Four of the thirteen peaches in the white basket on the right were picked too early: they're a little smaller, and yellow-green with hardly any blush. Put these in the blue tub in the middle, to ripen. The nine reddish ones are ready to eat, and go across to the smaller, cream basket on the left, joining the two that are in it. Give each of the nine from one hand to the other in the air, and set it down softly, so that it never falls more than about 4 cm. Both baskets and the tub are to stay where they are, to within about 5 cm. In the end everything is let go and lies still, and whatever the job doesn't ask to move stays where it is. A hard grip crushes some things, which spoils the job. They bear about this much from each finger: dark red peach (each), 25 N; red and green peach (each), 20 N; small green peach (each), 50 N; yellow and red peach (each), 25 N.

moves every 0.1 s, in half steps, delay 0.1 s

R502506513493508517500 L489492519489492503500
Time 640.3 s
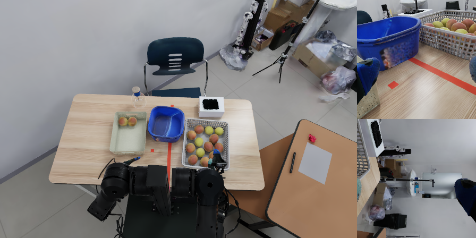C560 R544737343497507600506400507094e528709247 L465777344570491570571509430094e426734280

R502514524484516535500 L474486536480484507500
R501520542479526555500e521528512 L456472555470472508500
R504528553476536569500e524550526 L446470568459466511500
R499536566474534573500 L443458578456464512500
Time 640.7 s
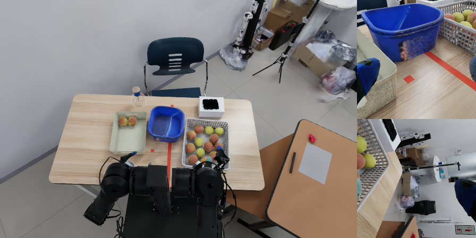C560 R547743350511525596543411518094e529716251 L458774357555512583584498445094e424731276

R500540572473534574500 L441456581454462512500
R500524572474536577500e485606602 L441452586455460513500
R496510570475538578500e482596626 L443450590455460513500
R493496560477534572500 L447444594462464513500
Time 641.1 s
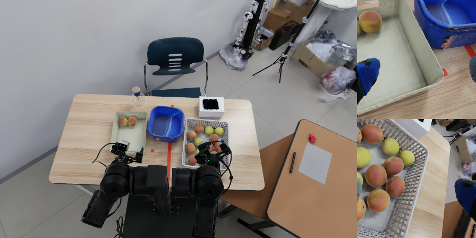C560 R548750364516553583587453514094e527734269 L445770372525550583597490476094e423731279

R490496552477534572500 L451438596468466511500
R494502543480528558500 L462446582475474511500
R494508538486520545500e529514577 L476448569486484508500
R495510520490510524500e537506528 L483470541494492506500
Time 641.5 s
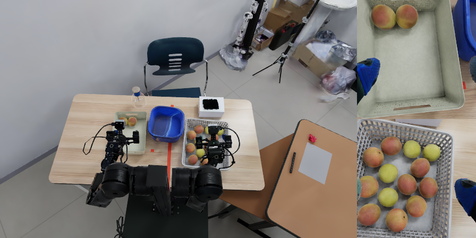C560 R547750372506568573600496496094e523743291 L437762386506569572600493498094e422736294

R500508504495500504500 L490482522
R493504500 L494496506
R493504500 L496500500
R493504500 L496498500
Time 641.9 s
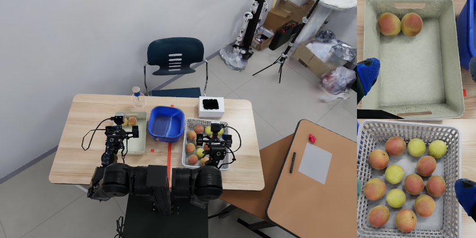C560 R547750373506570571600497495094e527743294 L436760388505569573600494499094e422736299

R494506499 L496498500
R496504500
hold
hold
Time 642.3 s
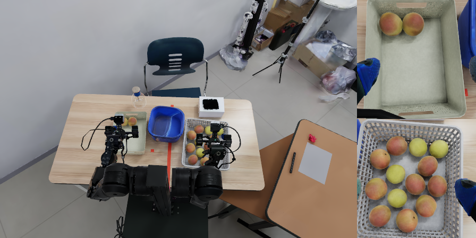C560 R547751373505570571600497496094e528743295 L436760388504569572600495499094e422736299

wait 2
R507524511491498499495
R515546522480498498495
R527576537466496494490e561496547
R535596548458496492490e571490565
R543608550454496492490
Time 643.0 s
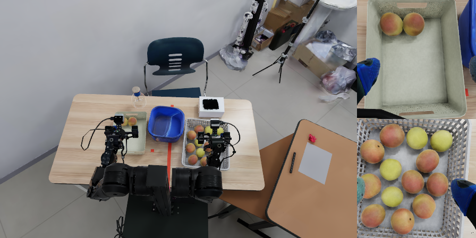C560 R551765380504583555600495500083e534742303 L436760388504569572600495499094e422736299

R537608552456494493490
R533584542466496494490
R524562530472498496493
R516530516486498496500
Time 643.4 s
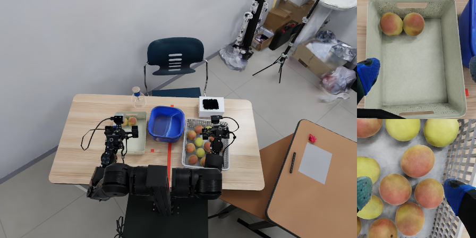C560 R556783388506594533600493504070e541738317 L436760388504569572600495499094e422736299

R508508507
R506498501
hold
R504498500
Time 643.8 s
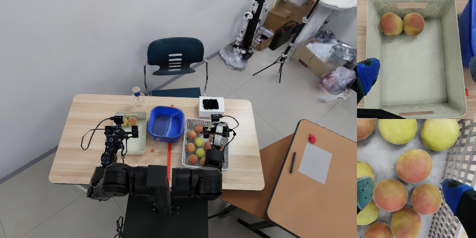C560 R557783390506595531600492505069e541737321 L436760388504569572600495499094e422736299

R503498502
hold
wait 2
R506526501
R510552503501500498500
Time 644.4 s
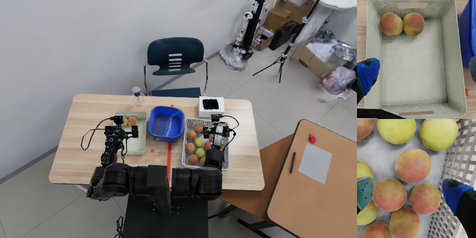C560 R557784391506594533600492505069e541736321 L436760388504569572600495499094e422736299

R512576500
R509588501
R507566500498502499494
R505544496498502499494
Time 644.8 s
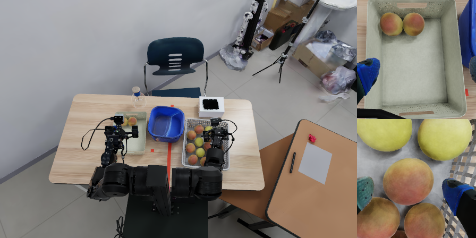C560 R559800390507594532599491505067e542735324 L436760388504569572600495499094e422736299

R503520499500500500489
R501506498497502501489
R502500501498502499489
R499498502500500500490
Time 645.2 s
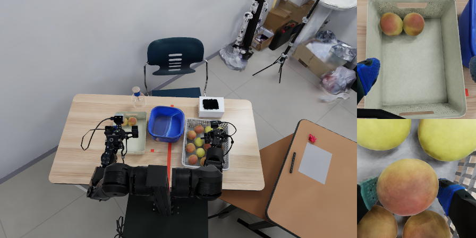C560 R560802391507594532599491505053e542734325 L436760388504569572600495499094e422736299

R497474498500500500492
R495450497500500500493
R485408503506498501494
R476384498508494502504
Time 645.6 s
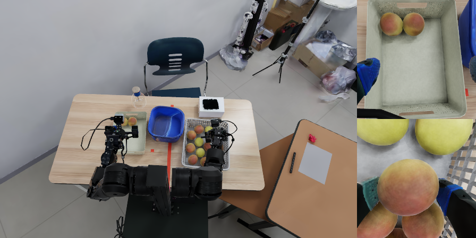C560 R559793389509595530599489505052e542736321 L436760388504569572600495499094e422736299

R439390494522472506500 L516500493498506492494
R402410489534452508500 L534500485496512484494
R374448473538436510500 L556498475493520473489
R367466471542428511500 L568498466491526464489
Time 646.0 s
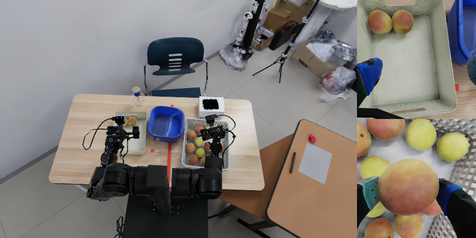C560 R544775387493587549594489533052e541740310 L442760386518570569598484490085e422736298

R363476469541426512500 L579498460490530457489
R365476470541426512500e547490444 L585500457488532454494
R370476469543428509500e561482463 L589500455486532453500
R374478466544426507500 L586502455486530453500
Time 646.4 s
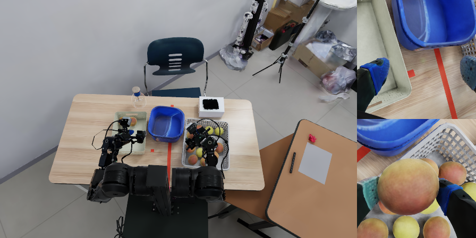C560 R516770382457567560566478572052e546741299 L460758378554563555584454470075e423737297

R370478466541426510500 L582502458487528455500
R377480468538430510500 L577502459486528460500
R406482478530446508500e531484546 L561500471490522469500
R430486485524460507500e527482548 L548498482493516475500
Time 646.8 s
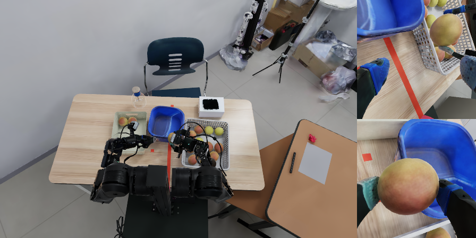C560 R490766375425548546527459587052e552738300 L474758370579549538562432460075e426738297

R467494497513480501500 L526496492496508486500e526512503
R489496503504496500500 L511498497499502495500e521510500
R500496504 L504496505
R500496504 L501498503
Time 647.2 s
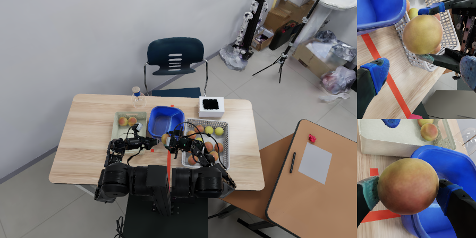C560 R486766374421545542519454587052e554736305 L478758368583545533556428459075e428740297

R500498504
R501498503
R499496502
hold
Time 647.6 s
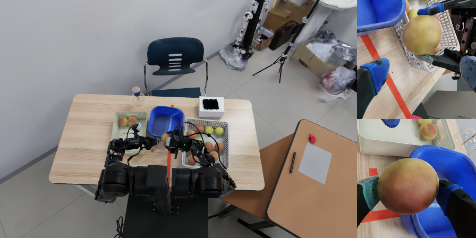C560 R486766374421545542520454586052e554736305 L478758368583545533555428459075e429740298

hold
L518510508
L536520514
R500500500500500500507 L558528520
Re520484517 L568530526
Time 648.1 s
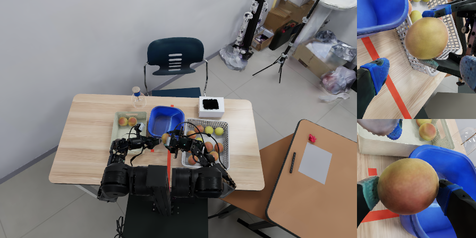C560 R486765374421545542520454586052e555736305 L483762371582546534557428460075e432741300

Re526482520 L558522520499502497494
L542510515502502497494
L520504509503500499489
L511500502500500500489
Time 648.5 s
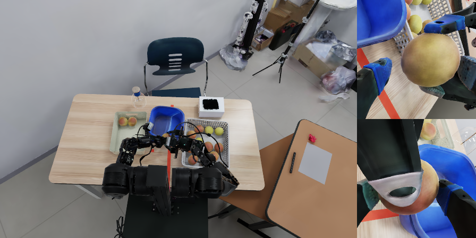C560 R487765374422545543520453586052e557735307 L491766374583545534556428460065e437743303

L504498500500500500489
L502498501500500500489
L500500500500500500489
L499502502499500502493
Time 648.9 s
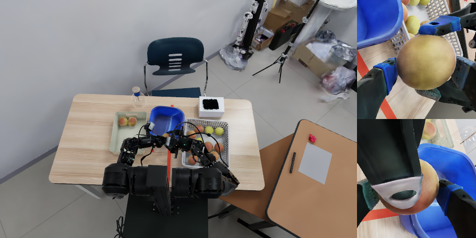C560 R487766374422546543520453586052e557734307 L492765373583544533555427459053e438743303

L499502502499500502494
L499502502499500502495
L497502501500500500495
L499502502500500500505
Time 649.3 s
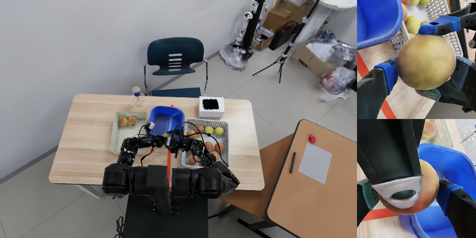C560 R487766375422545543520453586052e557734307 L492765373583544533555427459052e438743303

hold
R497498498
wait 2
R500498500500498500522
R501498498500498500522
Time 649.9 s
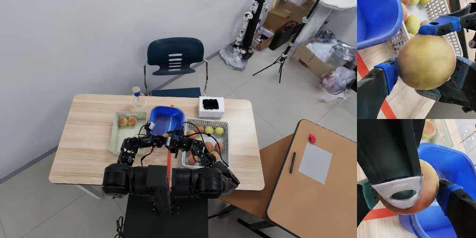C560 R486765374421544542520454587061e558733307 L491766374583545533556428459052e437743303

R531504502499504497513 L476496502501498498500
R559512502498506496500e541472494 L451492504
R592520498482534499500e549468464 L411510525495478501500
R612532491468560500500 L389524544487460502500
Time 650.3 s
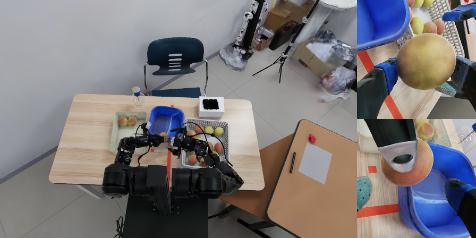C560 R495765374424544547529458586074e562731304 L483766376581545538558427463052e435742303

R611534484460572502495 L382532556481446501500
R606536481457574503495 L382534563481440501500
R602534480456574504500 L384532564484438500500
R603534479454576503500 L385528567484438500500
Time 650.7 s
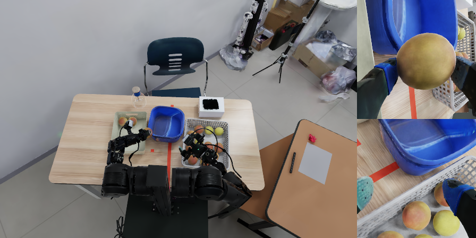C560 R516771371452559565573485567069e566728292 L459775389559554560566425501052e433741305

R602532480457576503500 L392530574485438498500
R599532481459576504500e478514471 L398534580487440499500
R597532480457576507500e471522483 L455552581489456498500
R595530479456578509500 L506566582495470497500
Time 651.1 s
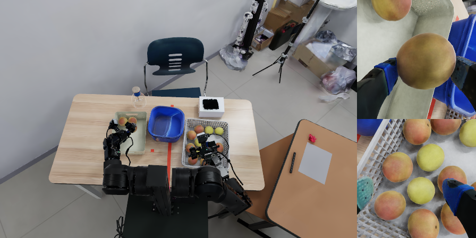C560 R537777368485578561598503520069e564729287 L437785403528563572560429538052e436740314

R597528480458576505500 L546558564500488496500
R593528483459574506500 L560540549
R575524486467560504500 L544518535504504498500
R559520490475546504500 L529512522
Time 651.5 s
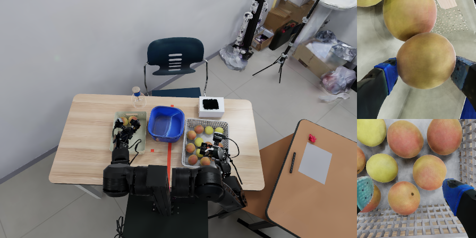C560 R554782364507592539595506468069e561732290 L445797411525563573556429542052e441736327

R532512493485524503500e484514516 L514500515
R514504496495508501500e485510505 L508496509
R500504496 L506494506
R505504496 L506494506
